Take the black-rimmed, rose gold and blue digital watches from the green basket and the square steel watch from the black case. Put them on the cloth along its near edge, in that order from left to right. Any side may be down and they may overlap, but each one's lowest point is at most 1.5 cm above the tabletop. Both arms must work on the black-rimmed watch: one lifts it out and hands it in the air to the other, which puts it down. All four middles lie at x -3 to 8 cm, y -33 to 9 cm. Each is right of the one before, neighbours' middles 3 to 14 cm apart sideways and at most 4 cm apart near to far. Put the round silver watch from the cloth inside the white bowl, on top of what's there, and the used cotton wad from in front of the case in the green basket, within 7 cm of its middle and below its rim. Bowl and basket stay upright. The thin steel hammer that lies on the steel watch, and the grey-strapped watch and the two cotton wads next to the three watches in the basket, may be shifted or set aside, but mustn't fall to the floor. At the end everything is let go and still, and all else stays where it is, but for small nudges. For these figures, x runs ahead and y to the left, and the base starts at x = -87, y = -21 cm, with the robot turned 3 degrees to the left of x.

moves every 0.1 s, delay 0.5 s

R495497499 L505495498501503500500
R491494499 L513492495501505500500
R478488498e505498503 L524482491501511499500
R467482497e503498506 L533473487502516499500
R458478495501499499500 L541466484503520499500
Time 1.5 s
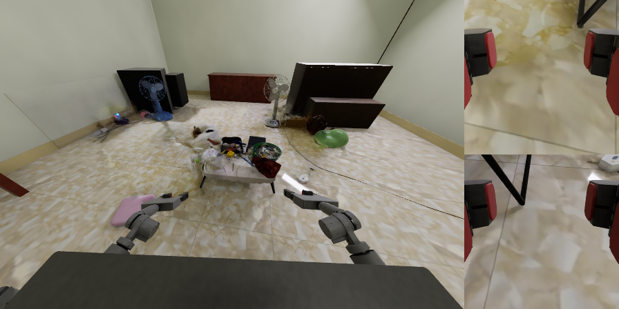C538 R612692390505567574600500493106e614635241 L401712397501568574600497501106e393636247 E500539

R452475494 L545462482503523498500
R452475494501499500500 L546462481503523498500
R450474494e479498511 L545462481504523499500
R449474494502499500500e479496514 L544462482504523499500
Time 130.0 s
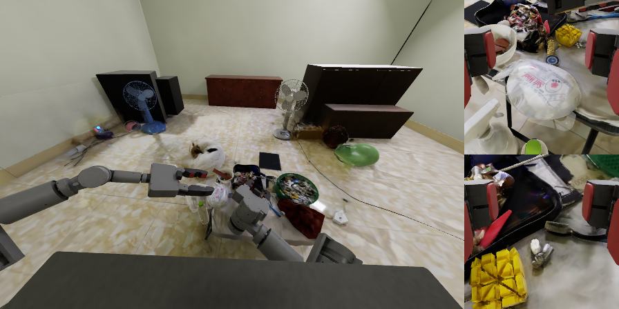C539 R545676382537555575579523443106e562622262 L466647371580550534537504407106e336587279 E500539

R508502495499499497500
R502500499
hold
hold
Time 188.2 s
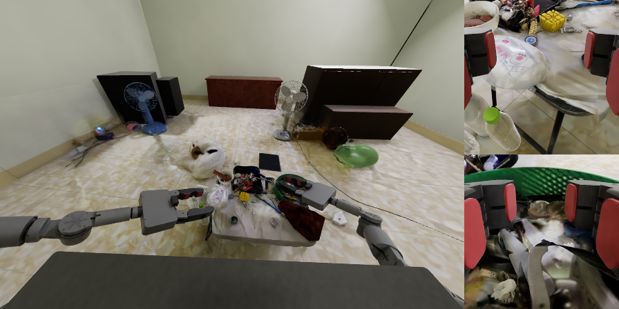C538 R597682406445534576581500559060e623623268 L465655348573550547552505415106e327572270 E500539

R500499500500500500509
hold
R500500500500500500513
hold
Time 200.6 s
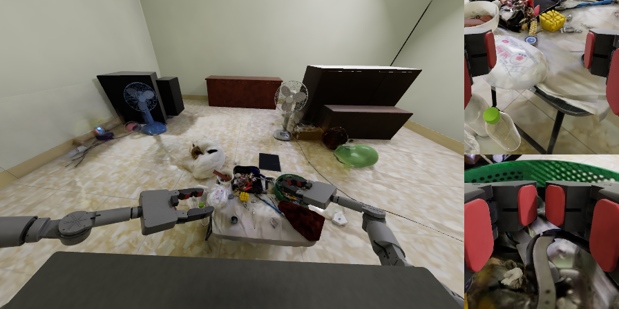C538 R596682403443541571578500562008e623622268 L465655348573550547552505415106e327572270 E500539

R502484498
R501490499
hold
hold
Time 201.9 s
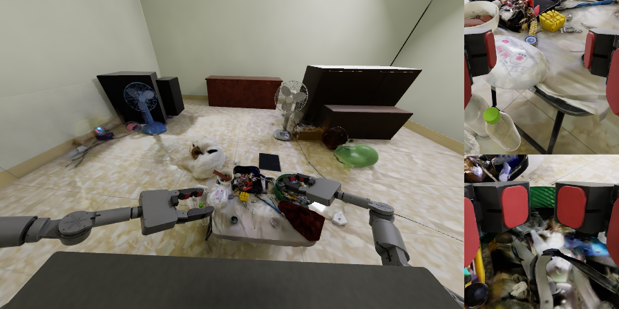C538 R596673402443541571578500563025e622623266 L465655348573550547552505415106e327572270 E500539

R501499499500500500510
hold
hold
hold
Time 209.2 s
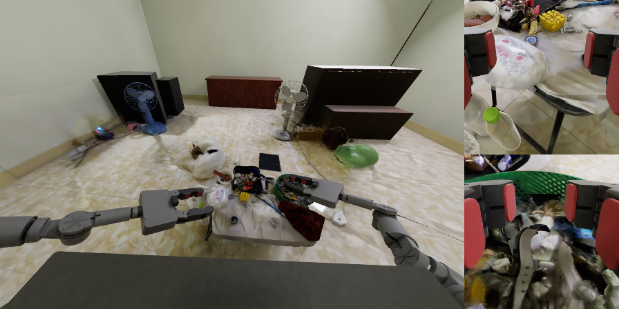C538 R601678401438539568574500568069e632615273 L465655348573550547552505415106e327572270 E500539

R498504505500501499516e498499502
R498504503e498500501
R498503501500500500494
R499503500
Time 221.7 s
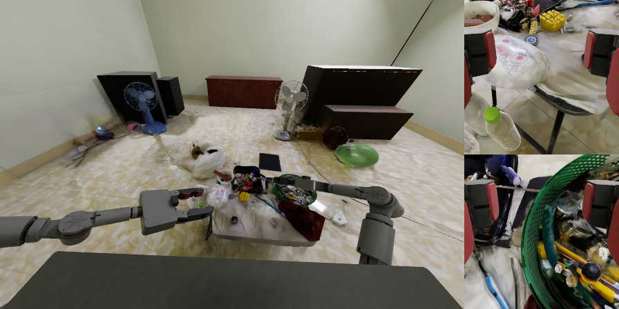C538 R586667392466565568593536512106e600629262 L465655348573550547552505415106e327572270 E500539

R501501496
R502500492
R503501489
R503501488
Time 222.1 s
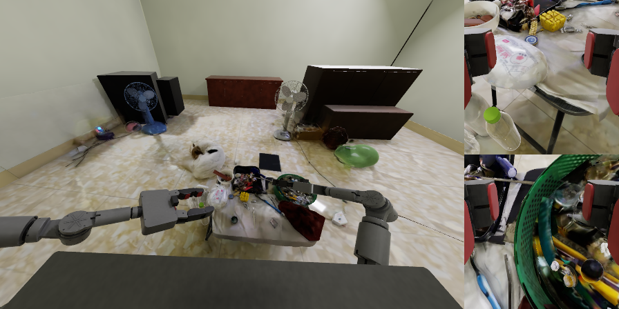C538 R586672392466565568593536512106e598630260 L465655348573550547552505415106e327572270 E500539

R504500488
R503500491
R502501493
R501500496
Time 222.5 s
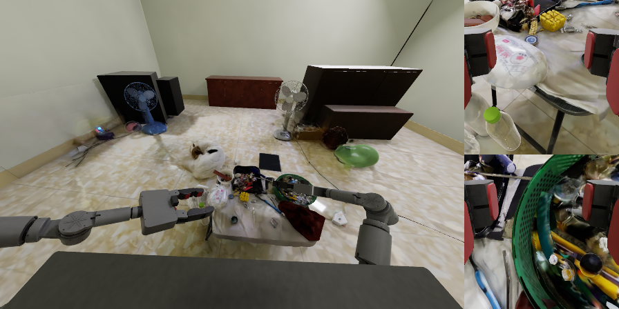C538 R586673390465565568592536513106e598630258 L465655348573550547552505415106e327572270 E500539

hold
R500494500
R500488500
R496486510501500500500
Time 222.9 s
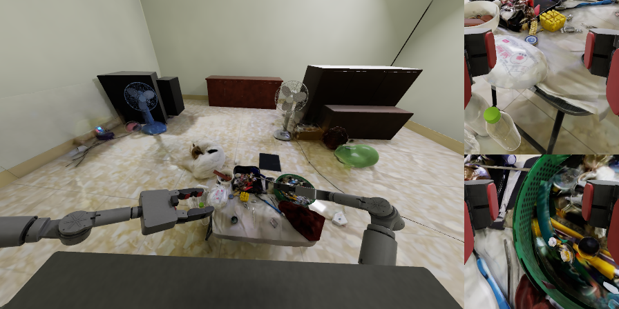C538 R587674385465565568592536513106e598631255 L465655348573550547552505415106e327572270 E500539

R492484520502501500500
R489491530503502500500
R487499534504502501500
R490501526503501501500e485494509
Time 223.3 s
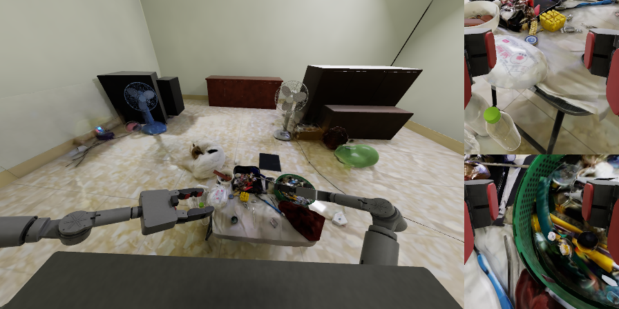C538 R587673384465565567592537512106e598631255 L465655348573550547552505415106e327572270 E500539

R493500517502500500500e488495507
R496499508
R499499503
hold
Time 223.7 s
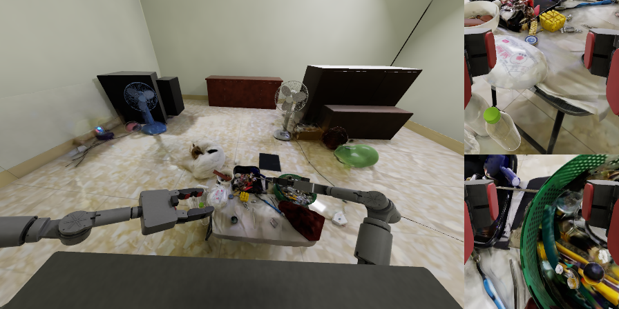C538 R585668394467562571592536511106e596630259 L465655348573550547552505415106e327572270 E500539

hold
hold
R501505499
R502510498
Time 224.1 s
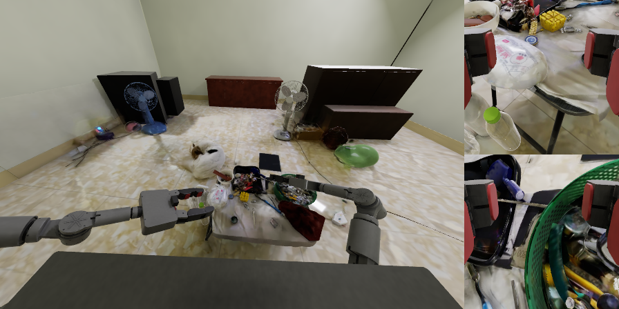C538 R582668400467561572593536512106e593628262 L465655348573550547552505415106e327572270 E500539

R502510499
R501511499
R500510499
R500510499
R500506500
hold
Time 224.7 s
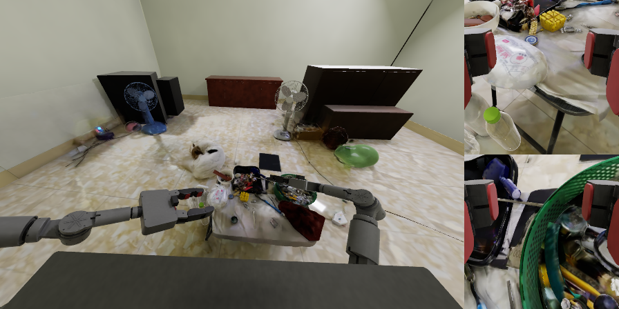C538 R583671400467561572593535512106e593628261 L465655348573550547552505415106e327572270 E500539

R498500501
R496500502
R494500504
R493500505500499500500
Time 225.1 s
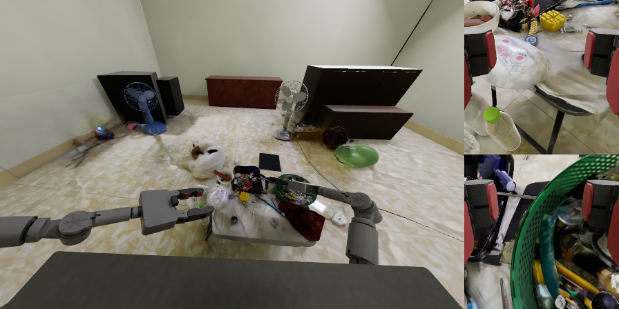C538 R583674400467560572593535513106e593629260 L465655348573550547552505415106e327572270 E500539

R494500504
R495500503
R498500501
hold
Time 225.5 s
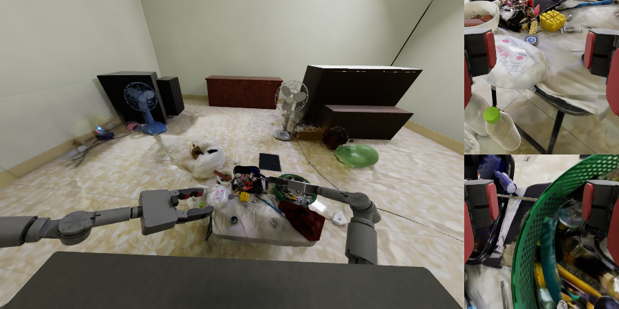C538 R582674401467560573593536513106e592629260 L465655348573550547552505415106e327572270 E500539

R500495500
R499489500
R503485499501498500500
R507482499504496499500
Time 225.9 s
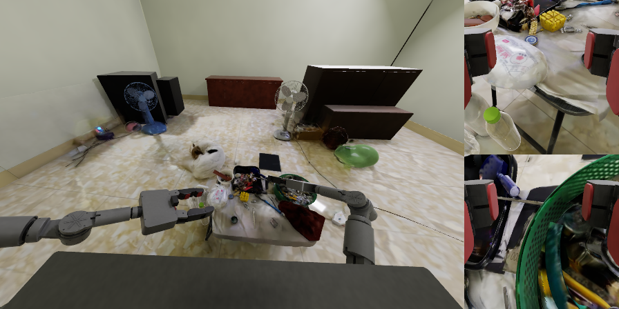C538 R581674402467560573593536513106e592628261 L465655348573550547552505415106e327572270 E500539

R513490499508491496500
R518498498512486494500e523502497
R520501497513485494500e527501498
R522502497514485495500
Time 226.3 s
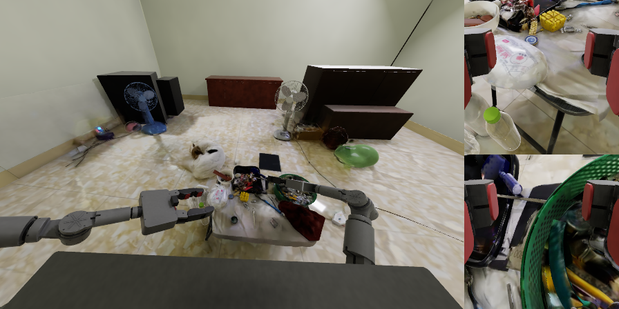C538 R580673401466561572592536514106e593628262 L465655348573550547552505415106e327572270 E500539

R523501497514484495500
R524501497514484494500
R519503497511487494500
R517499499510489496500
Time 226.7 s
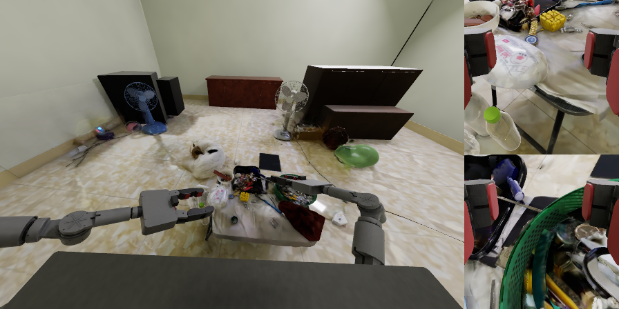C538 R585669401458553573591526533106e600628262 L465655348573550547552505415106e327572270 E500539

R511499499507492497500
R508498500504496498500
R504499500
hold
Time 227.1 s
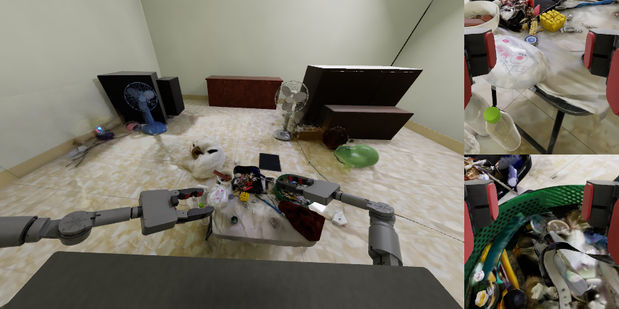C538 R594672399446544572582509556106e614626263 L465655348573550547552505415106e327572270 E500539

hold
hold
R498505503501500501487
R496510505502500502487
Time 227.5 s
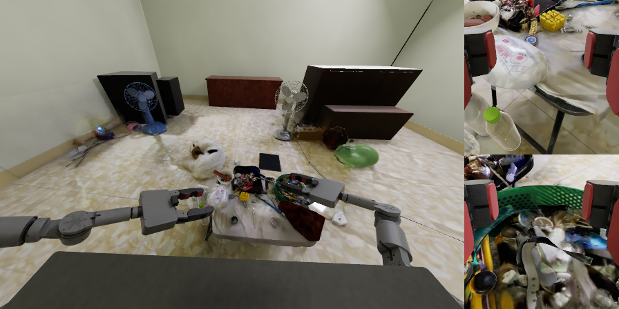C538 R598672398441540570576501565106e622623267 L465655348573550547552505415106e327572270 E500539

R495513506502500502483
R494515507502500502493
R497514507
R498513504
R498511503500500500510
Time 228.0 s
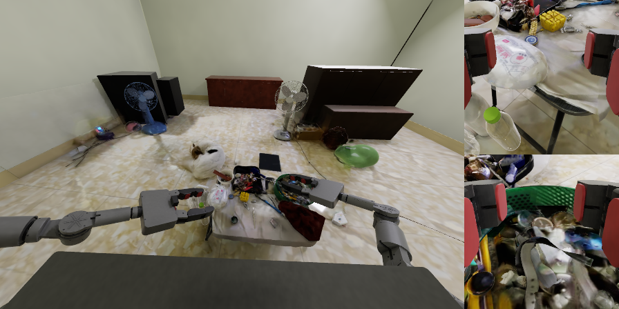C538 R597673399440539570576501565083e623622268 L465655348573550547552505415106e327572270 E500539

R498510502
R499505501500500500510
hold
hold
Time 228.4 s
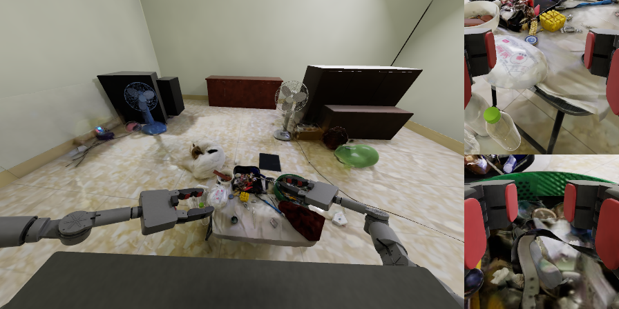C538 R595680401439536571576501565067e624620270 L465655348573550547552505415106e327572270 E500539

hold
hold
R500500500499500500505
hold
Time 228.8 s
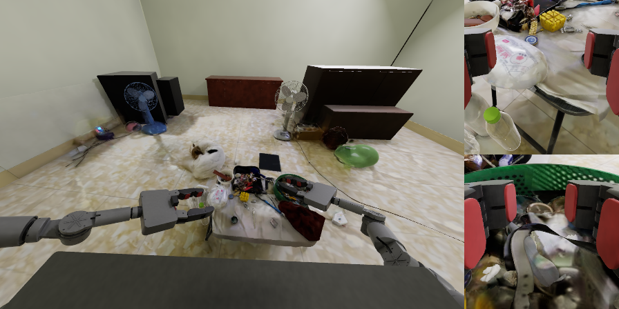C538 R595682402440535571576501564068e625619271 L465655348573550547552505415106e327572270 E500539

R500500500500500500506
hold
hold
R500500500500500500510
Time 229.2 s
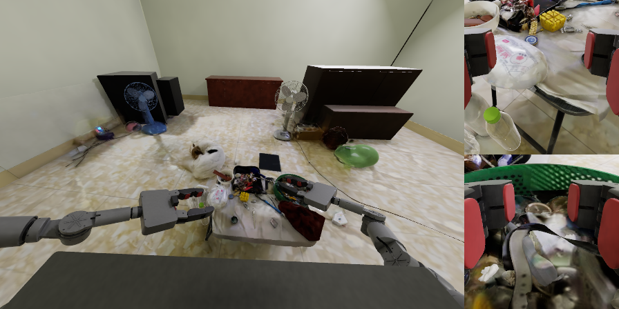C538 R596682402440536571577501564066e625619271 L465655348573550547552505415106e327572270 E500539

hold
hold
R500499500500500500509
hold
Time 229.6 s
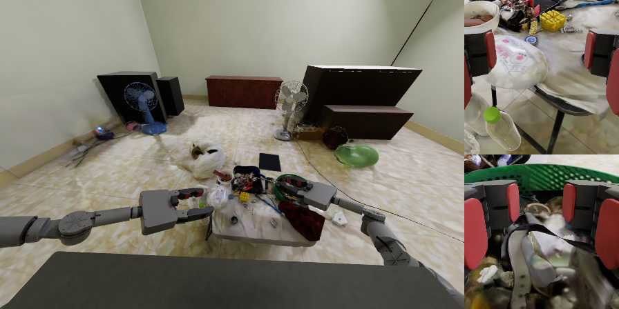C538 R596682403440536571577501564065e625619272 L465655348573550547552505415106e327572270 E500539

R500500500500500500507
hold
hold
R500499500500500500512
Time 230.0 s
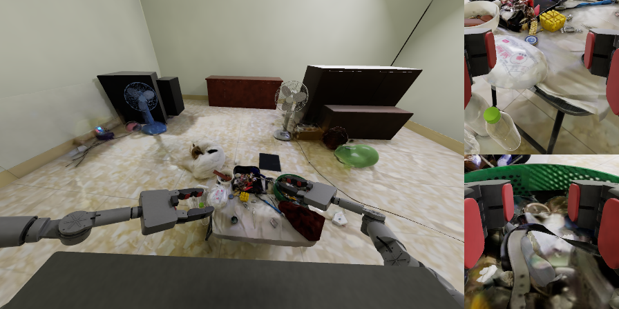C538 R596682403440536571577501564065e625619272 L465655348573550547552505415106e327572270 E500539

hold
hold
R500500500500500500512
hold
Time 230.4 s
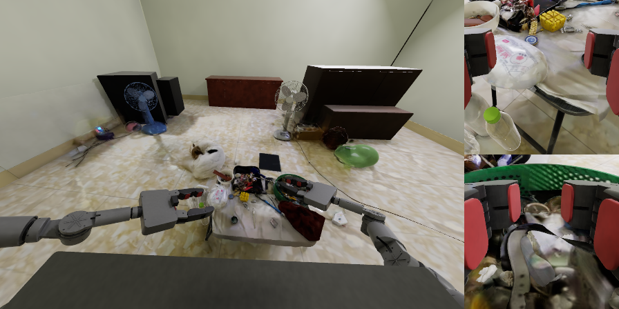C538 R596682403440536571577501564064e625619272 L465655348573550547552505415106e327572270 E500539

R500499500500500500505
R500499500500500500507
hold
R500500500500500500509
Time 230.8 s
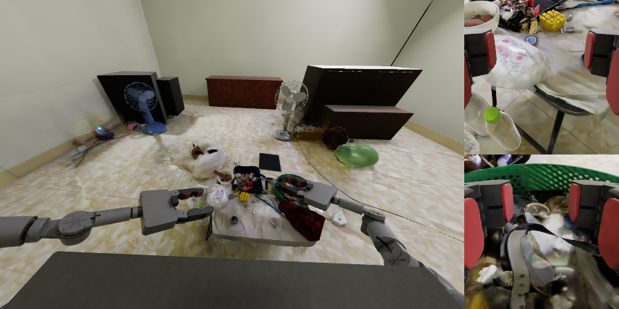C538 R596682403440536571577501564067e625619272 L465655348573550547552505415106e327572270 E500539

hold
hold
R500499500500500500510
hold
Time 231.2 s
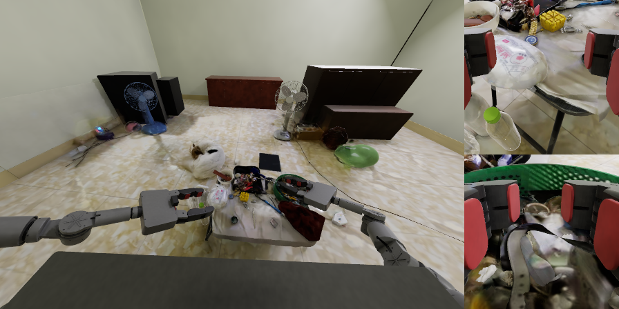C538 R596682403440536571576501564064e625619272 L465655348573550547552505415106e327572270 E500539

hold
R500500500500500500515
hold
hold
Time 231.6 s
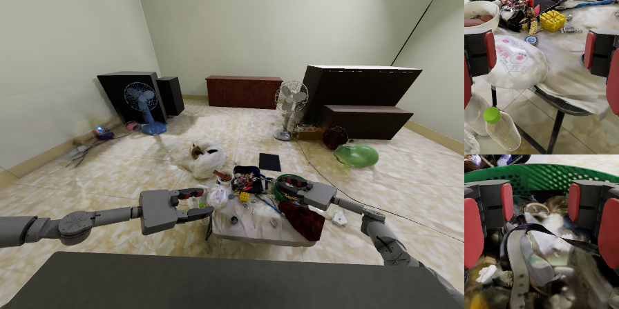C538 R596682403440536571576501564072e625619272 L465655348573550547552505415106e327572270 E500539

R500500500500500500513
hold
R500499500500500500506
R500499500500500500508
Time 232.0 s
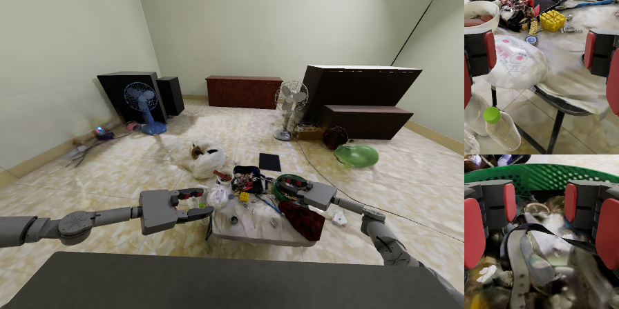C538 R595682403440536571576501564062e625619272 L465655348573550547552505415106e327572270 E500539

hold
R500500500500500500509
hold
hold
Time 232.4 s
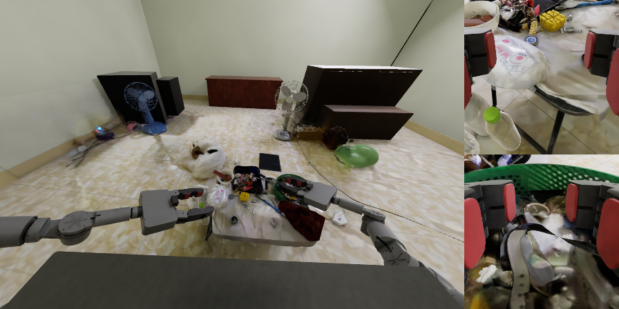C538 R595682403440536571576501564070e625619272 L465655348573550547552505415106e327572270 E500539

R500499500500500500510
hold
hold
R500500500500500500516
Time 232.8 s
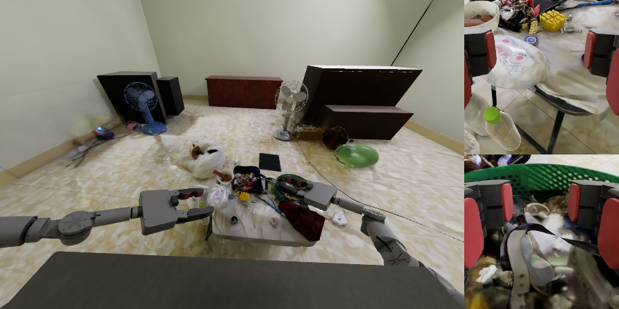C538 R595682403440536571576501564063e625619272 L465655348573550547552505415106e327572270 E500539

hold
R500499500500500500505
R500499500500500500509
hold
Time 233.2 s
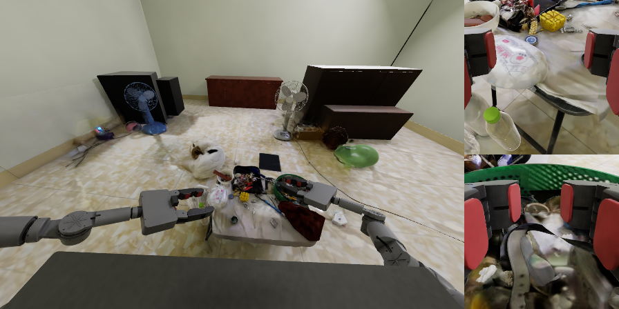C538 R595682402440536571576501564063e625619272 L465655348573550547552505415106e327572270 E500539

R500500500500500500510
R500500500500500500506
hold
R500499500500500500510
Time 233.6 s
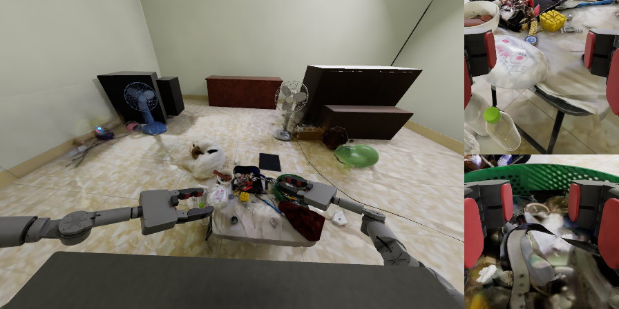C538 R595682402440536571576501564065e625619272 L465655348573550547552505415106e327572270 E500539

hold
hold
R500500500500500500515
hold
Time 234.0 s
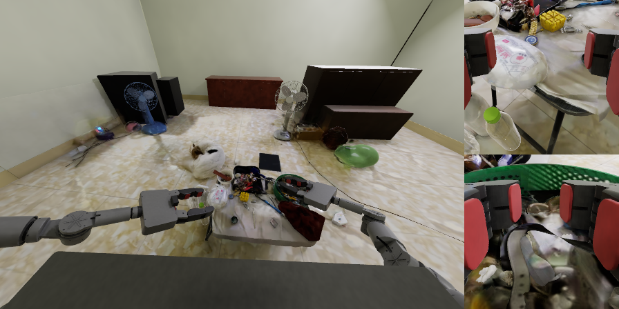C538 R595682402440536571576501564063e625619272 L465655348573550547552505415106e327572270 E500539

hold
R500499500500500500512
hold
R499501500500500500492
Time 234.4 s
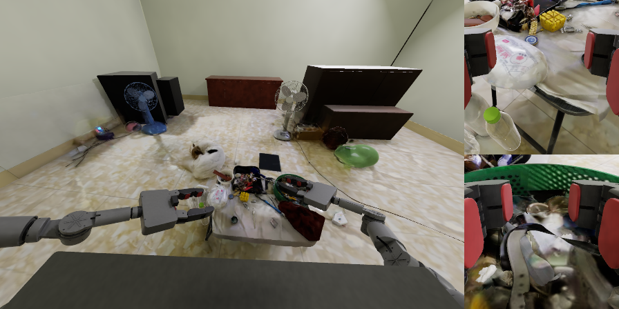C538 R595682402440536571576501564069e625619272 L465655348573550547552505415106e327572270 E500539

R498502500500500500495
R497502500500500500483
R497502500500500500494
R498501500
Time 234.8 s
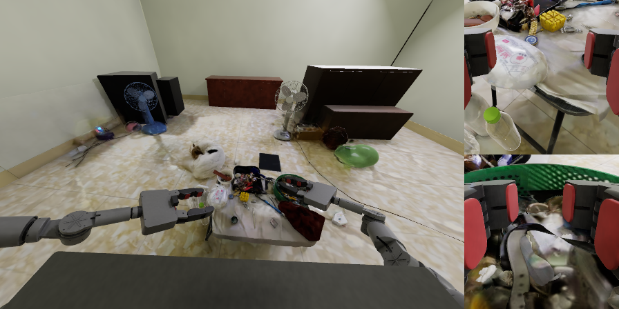C538 R595682402440536571576501564063e625619272 L465655348573550547552505415106e327572270 E500539

R500500500500500500485
R500500500500500499474
R500501499500500499491
R500501499500500500507
